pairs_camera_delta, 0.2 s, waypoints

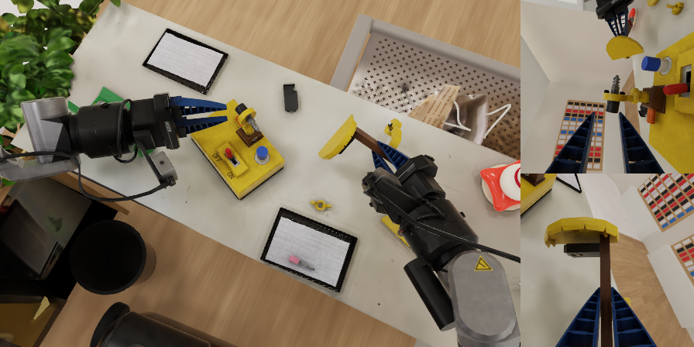R 218 -43 710, -28 -71 65, 54 -68 -50, 12. L -71 -106 682, 98 -14 11, -4 44 90, 30. Camera 758, 0 -29 -96

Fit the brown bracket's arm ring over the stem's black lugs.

R: position x=-36 y=-6 z=-28 rotation rx=-5.6 ry=-0.7 rz=+0.5 grip=-12 | L: position x=-5 y=-5 z=-15 rotation rx=-5.0 ry=+3.3 rz=-3.2 grip=+1
